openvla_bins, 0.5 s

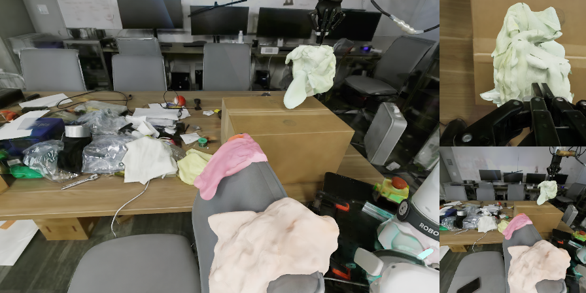R 354 -377 759, -1 81 58, -99 7 -12, 6. Camera 665, 3 -82 -58

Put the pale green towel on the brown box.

148 185 171 129 128 128 0
